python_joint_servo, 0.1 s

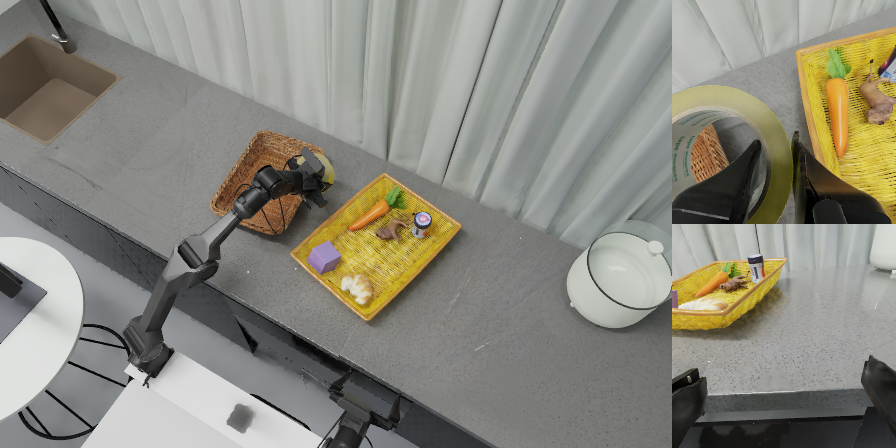R joints 1 -1 0 5 17 3, 174 -279 58, 98 2 -21, 0 -100 -9, 115. L joints -20 131 -144 -1 60 9, 557 72 168, 70 -27 -66, -47 -87 -14, 23. Camera -115 -333 1293, 44 24 -86, 48 -88 0
right.servo_j([0.020, -0.015, 0.001, 0.079, 0.290, 0.053])
right.gripper.move(0.115)
left.servo_j([-0.354, 2.279, -2.520, -0.021, 1.055, 0.156])
left.gripper.move(0.023)

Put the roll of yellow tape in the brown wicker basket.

left.servo_j([-0.272, 2.265, -2.499, -0.111, 1.114, 0.234])
left.gripper.move(0.000)
